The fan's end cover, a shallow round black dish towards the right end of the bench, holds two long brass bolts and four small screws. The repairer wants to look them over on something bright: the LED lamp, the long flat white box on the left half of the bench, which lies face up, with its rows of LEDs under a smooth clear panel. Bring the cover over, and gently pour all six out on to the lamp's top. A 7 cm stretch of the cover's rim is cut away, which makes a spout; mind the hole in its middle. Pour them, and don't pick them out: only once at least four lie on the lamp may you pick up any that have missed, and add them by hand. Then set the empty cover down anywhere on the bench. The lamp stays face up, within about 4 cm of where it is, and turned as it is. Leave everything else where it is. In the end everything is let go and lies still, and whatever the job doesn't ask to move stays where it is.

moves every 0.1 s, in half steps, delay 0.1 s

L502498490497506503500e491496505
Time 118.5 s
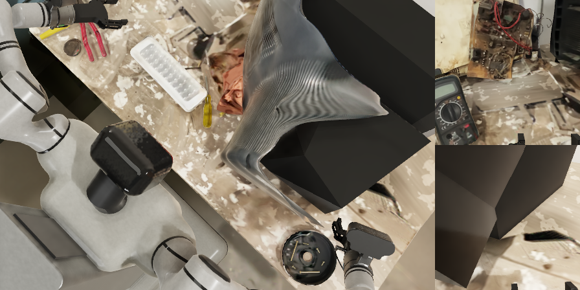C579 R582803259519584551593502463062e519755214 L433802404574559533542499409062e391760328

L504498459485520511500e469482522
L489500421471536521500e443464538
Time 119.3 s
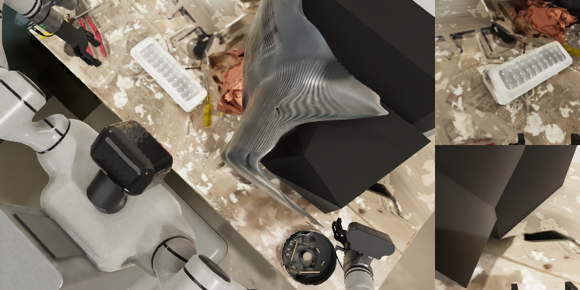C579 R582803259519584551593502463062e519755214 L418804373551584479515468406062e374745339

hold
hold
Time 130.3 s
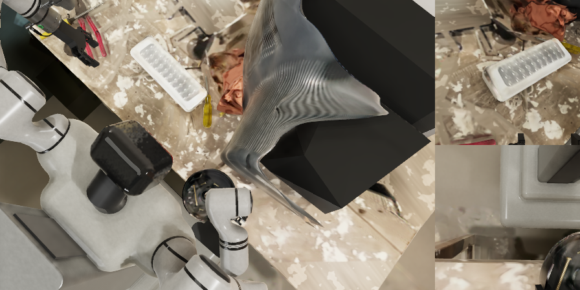C579 R507822269501600500425500566003e508761222 L417804373550584479515468406062e374745340

hold
L510502496499504499500e504502502
L539508487500514494500e518508508
L579512472501530489500e536516516
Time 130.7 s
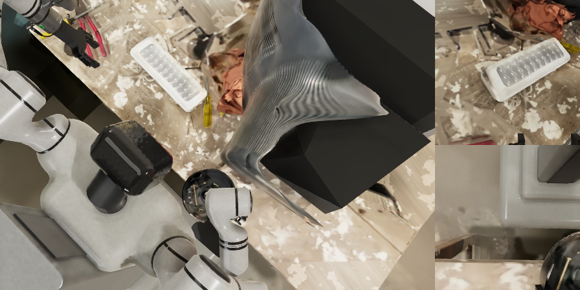C579 R507822269500600500425500566003e508761222 L419804372550584477512467406062e374745340

L617516454499544484500e555520526
L642516437500556479500e572522532
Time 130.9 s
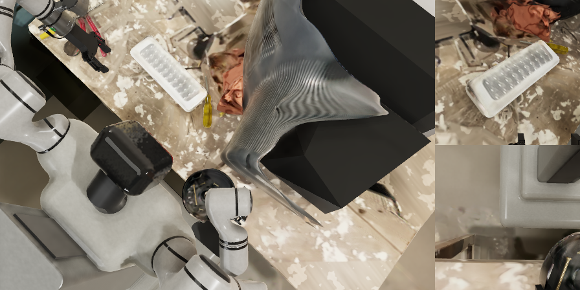C579 R507822269500600500425500566003e508761222 L428806368550582471498467406062e379747342

L658512415500568476500e587520534
L660506391501578475500e602518532
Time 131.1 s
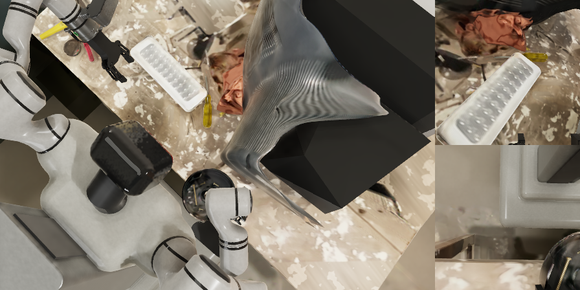C579 R507822269500600500425500566003e508761222 L442808361548578459475468409062e386749345

L654500372506584473500e612512526
L637498356506588473500e617506519
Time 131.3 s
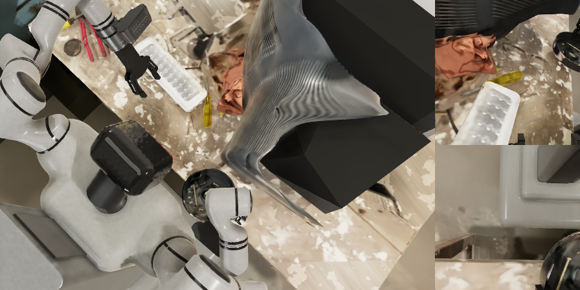C579 R507822269500600500425500566003e508761222 L458809349540575447446472420062e397750349

L610496347507592475500e620498511
L582496349510592475500e619492501
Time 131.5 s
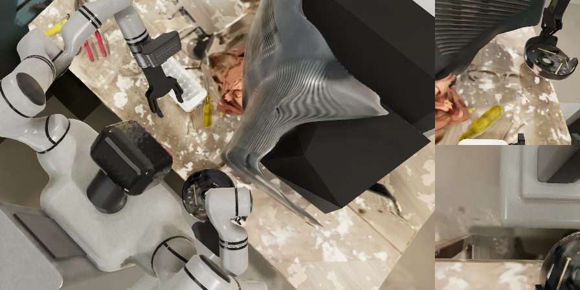C579 R507822269500600500425500566003e508761222 L470809334527573437421480442062e408751350

L553500356511590477500e612486491
L530506371512586481500e604482484
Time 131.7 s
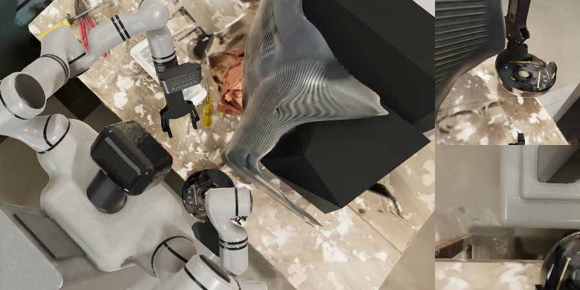C579 R507822269500600500425500566003e508761222 L477810318511574434405489472062e420750350

L510510391512578484500e595480480
L498512413511568488500e579480475
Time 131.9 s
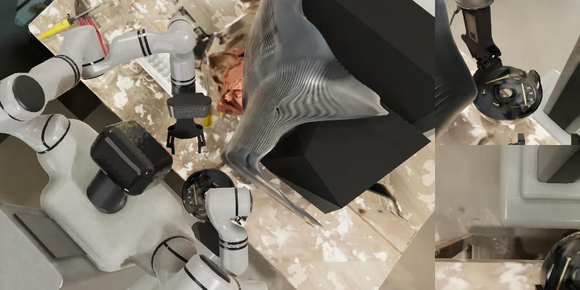C579 R507822269500600500425500566003e508761222 L478811306495577437400496502062e430748349

L492512437510556491500e564482475
L492510456509542492500e545486481
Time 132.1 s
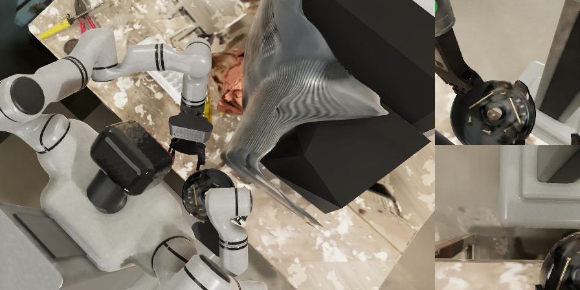C579 R507822269500600500425500566003e508761222 L477812298484580442403499525062e438746347

L494506476504524496500e526492487
L499502490501508499500e510496493
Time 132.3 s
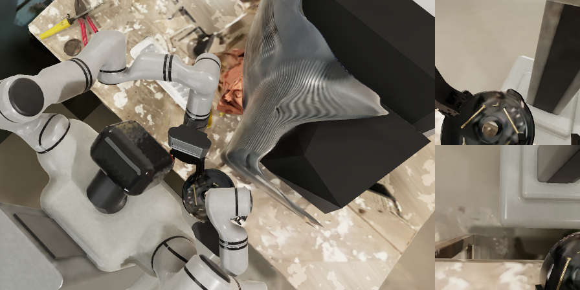C579 R507822269500600500425500566003e508761222 L476813294479582447407500537062e441745345

hold
hold
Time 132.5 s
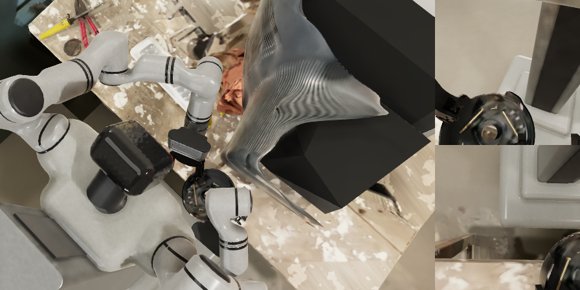C579 R507822269500600500425500566003e508761222 L476814294478582448408500539062e442744344

hold
hold
L502508490500498500460
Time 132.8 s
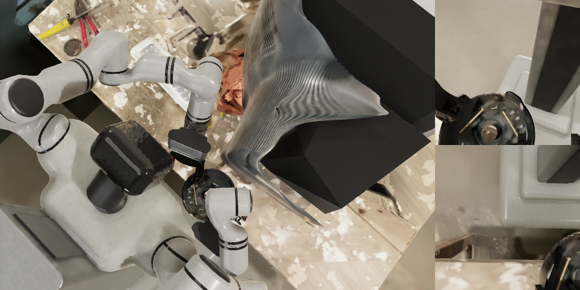C579 R507822269500600500425500566003e508761222 L476814294478582448408500539062e442744344

L502516482500496500460
L500524476499494501468
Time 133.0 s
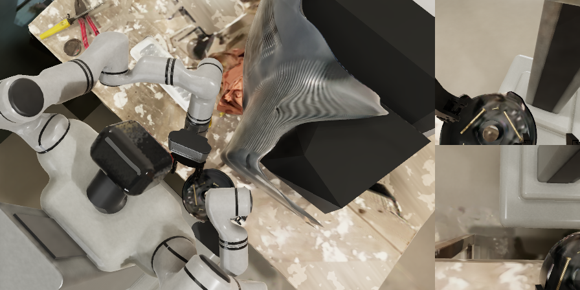C579 R507822269500600500425500566003e508761222 L476815293478582448408500538040e442745344

L499526474499492501487e491504502
L498524477500492500500e493500507
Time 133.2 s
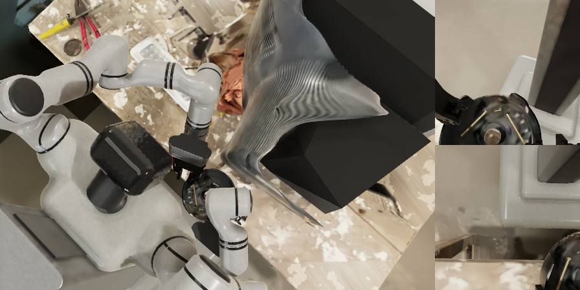C579 R507822269500600500425500566003e508761222 L476817290479582447407500537020e442746343

L502516485
L498514489
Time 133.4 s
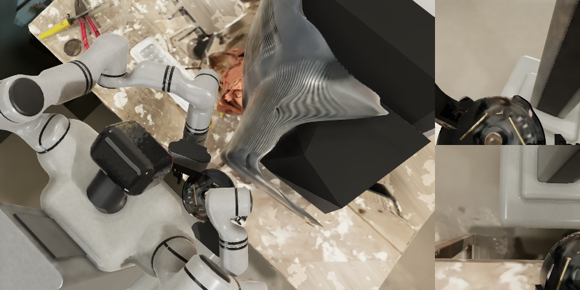C579 R507822269500600500425500566003e508761222 L476819288480582447406500534018e441746343

L498514489
L498512491e502492509
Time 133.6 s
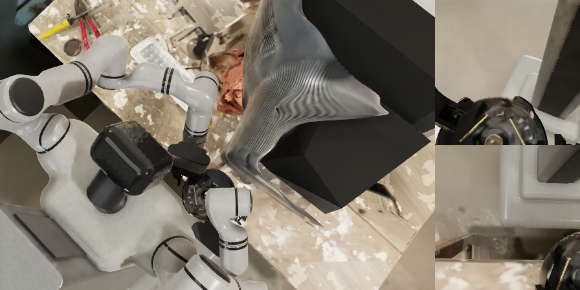C579 R507822269500600500425500566003e508761222 L476821287481582446406500534018e441746343

L499510493e504488513
L503508497500496500500
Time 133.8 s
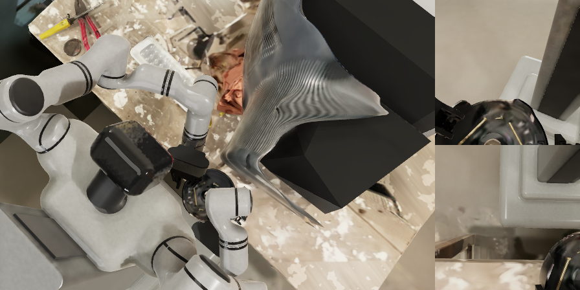C579 R507822269500600500425500566003e508761222 L476822285480582446406500534018e441746343

L500508497
L499508496
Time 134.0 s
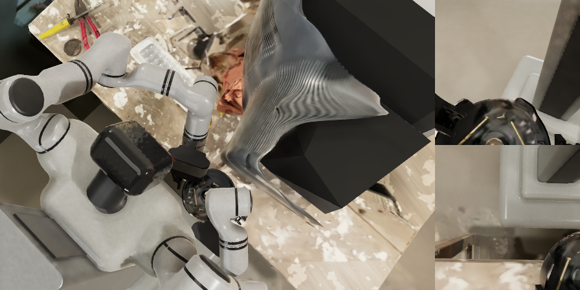C579 R507822269500600500425500566003e508761222 L476823285481582446406500533018e441746344

L499506496
L499504499500500500482e504490510
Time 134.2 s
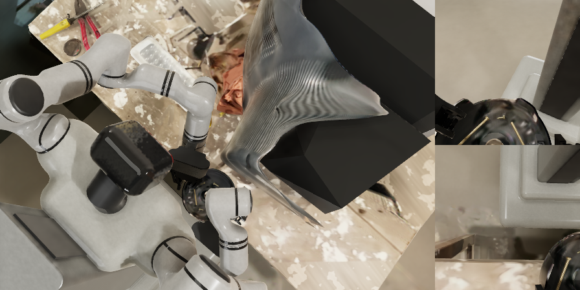C579 R507822269500600500425500566003e508761222 L476823285481582446406500533018e441746344

L500502500500500500482e504490510
L504500504500498500492
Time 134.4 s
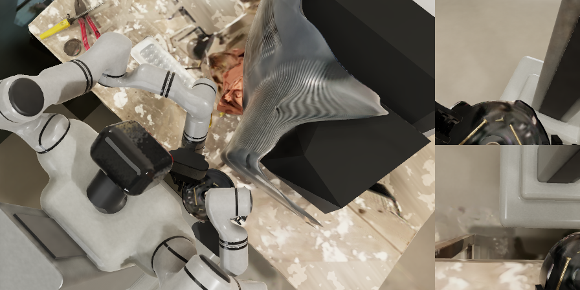C579 R507822269500600500425500566003e508761222 L475824284481582446406500533006e442745344

hold
hold
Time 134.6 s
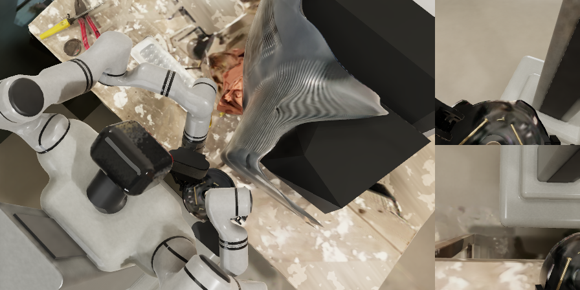C579 R507822269501600500425500566003e508761222 L476824284481582446406500533004e442745345

hold
hold
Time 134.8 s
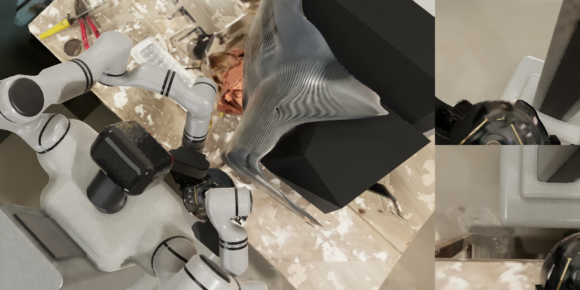C579 R507822269501600500425500566003e508761222 L476824284481582446406500533004e442745345

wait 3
R500500500499500501523
R500500500499500501523
